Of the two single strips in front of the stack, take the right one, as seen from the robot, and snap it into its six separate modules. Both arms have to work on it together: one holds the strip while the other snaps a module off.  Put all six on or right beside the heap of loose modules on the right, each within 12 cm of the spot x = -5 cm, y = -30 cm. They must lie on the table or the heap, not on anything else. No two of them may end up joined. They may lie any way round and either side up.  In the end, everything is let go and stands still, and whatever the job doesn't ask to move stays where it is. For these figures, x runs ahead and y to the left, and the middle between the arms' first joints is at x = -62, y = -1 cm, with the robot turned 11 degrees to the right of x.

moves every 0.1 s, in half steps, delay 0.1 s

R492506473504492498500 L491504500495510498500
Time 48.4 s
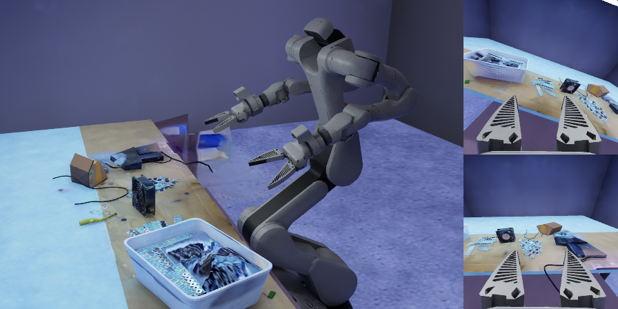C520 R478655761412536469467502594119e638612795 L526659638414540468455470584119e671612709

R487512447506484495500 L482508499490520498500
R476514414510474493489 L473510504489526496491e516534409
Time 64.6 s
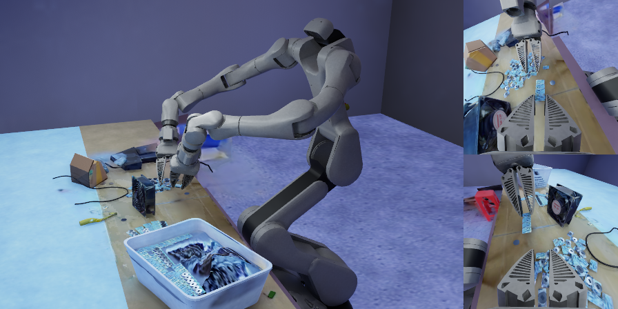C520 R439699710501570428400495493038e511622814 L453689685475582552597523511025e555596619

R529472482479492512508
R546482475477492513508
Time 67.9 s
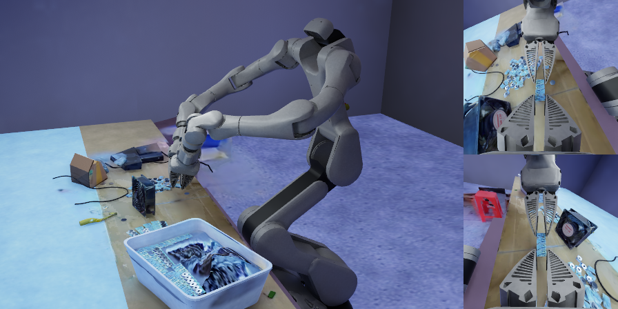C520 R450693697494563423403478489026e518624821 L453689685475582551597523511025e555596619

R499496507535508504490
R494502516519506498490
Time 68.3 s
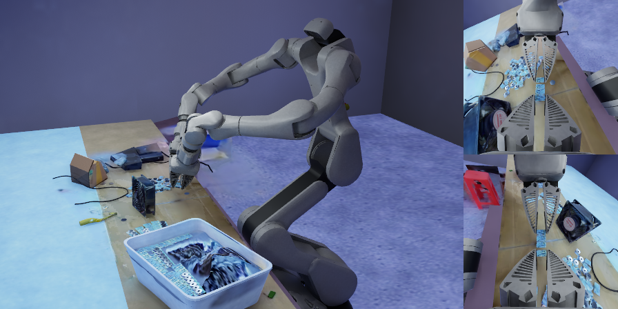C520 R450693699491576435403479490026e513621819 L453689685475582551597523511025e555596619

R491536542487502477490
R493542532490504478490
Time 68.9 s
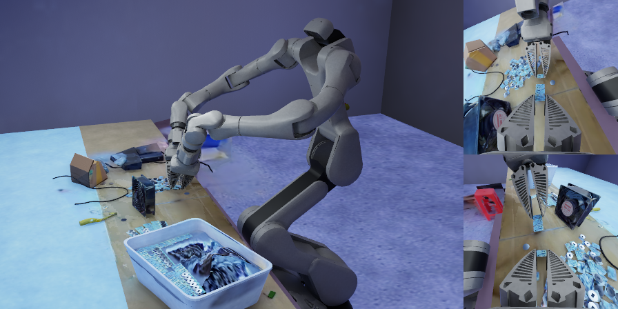C520 R448701706501571430400495494026e514624817 L453689685475582551597523511025e555596619

R505502496499500498515
R505502498499500498514
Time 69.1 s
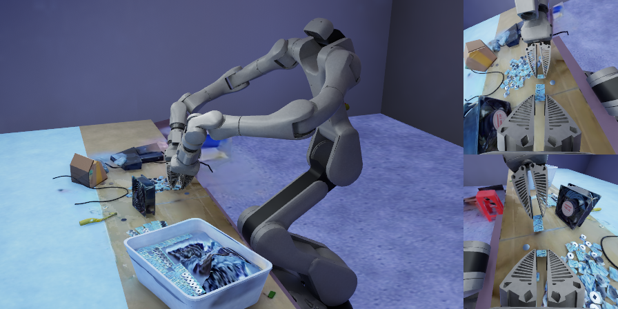C520 R448702706501570429400495493031e515624817 L453689685475582551597523511025e555596619

R504502500
hold
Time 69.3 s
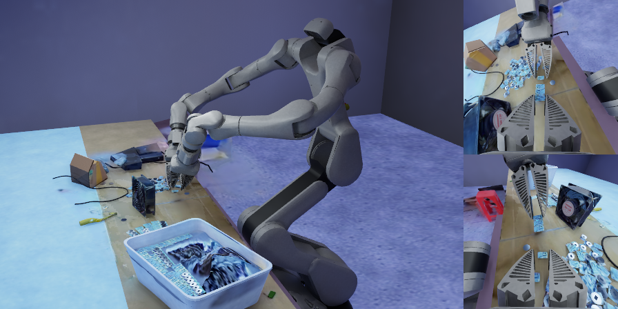C520 R448702706501570429400496493038e515625816 L453689685475582551597523511025e555596619

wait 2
R504478494488496508505
R503456488477494513505
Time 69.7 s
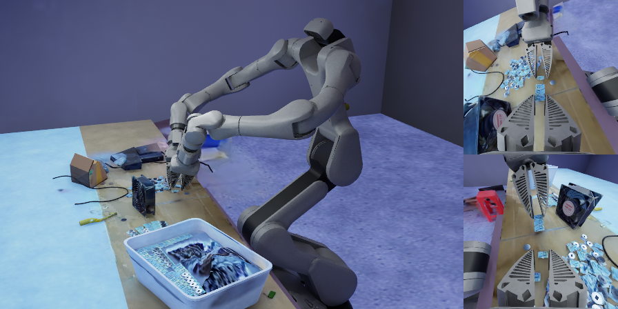C520 R448701706501569428400495493039e515625817 L453689685475582551597523511025e555596619

R509458472472492515508
R512468455470492516507
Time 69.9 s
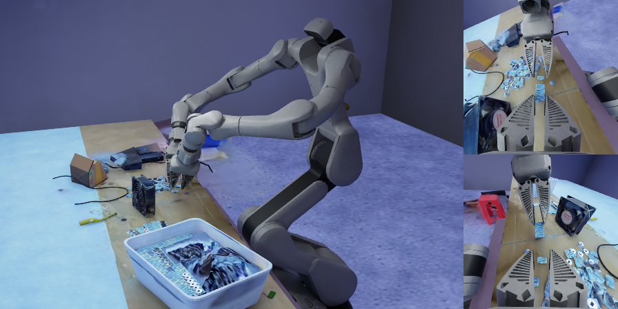C520 R449696703500563422401489491043e517625819 L453689685475582551597523511025e555596619

R512482455474492514507
R510490460479494512505
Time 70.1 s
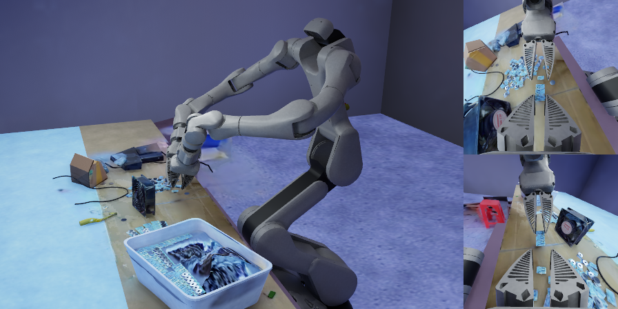C520 R450693699499554416402483489047e519627819 L453689685475582551597523511025e555596619

R506494469488498508500
R503496477
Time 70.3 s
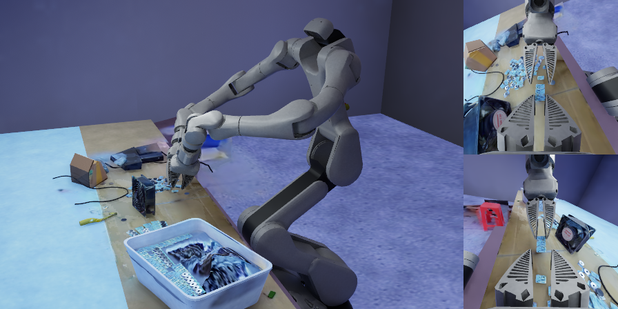C520 R451692695499549413403479489050e520630817 L453689685475582551597523511025e555596619

R500496487
R499498494
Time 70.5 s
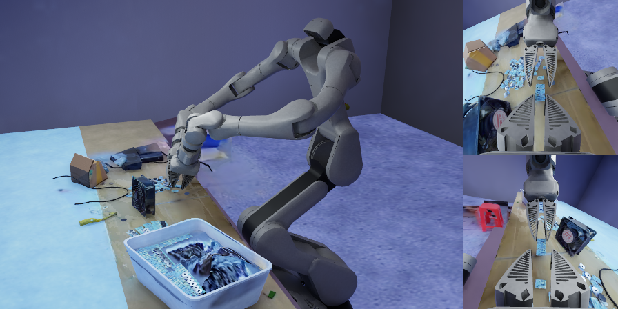C520 R451692693499548412403478489050e521630817 L453689685475582551597523511025e555596619

hold
hold
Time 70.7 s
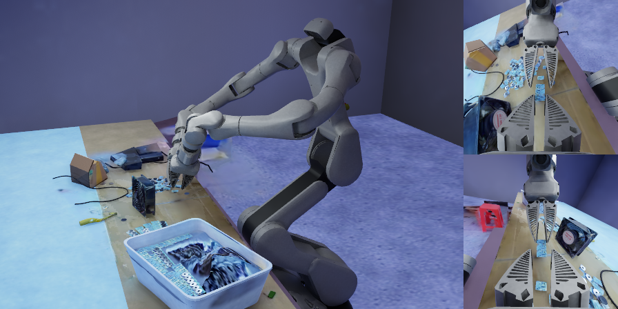C520 R452691693499547412403478489050e521630816 L453689685475582551597523511025e555596619

hold
hold
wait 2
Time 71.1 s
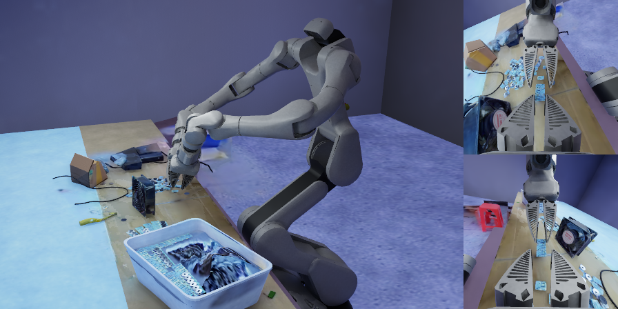C520 R451691693499548412403478489050e521630816 L453689685475582551597523511025e555596619

hold
hold
R500500500500500500460
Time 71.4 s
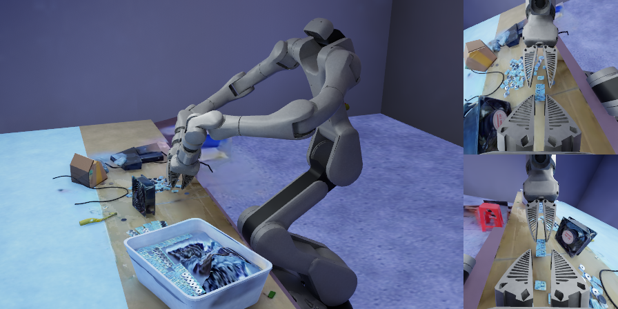C520 R451691693499548412403477489050e521630816 L453689685475582551597523511025e555596619

R500500500500500500460
R502500499500500500467
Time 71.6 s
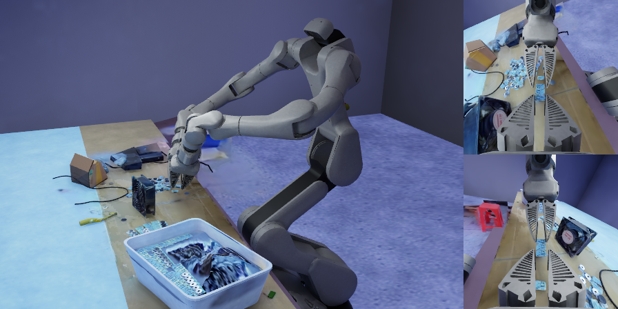C520 R451692693499548412403477489029e521630816 L453689685475582551597523511025e555596619

R502500499500500500475
R500500500500500500475
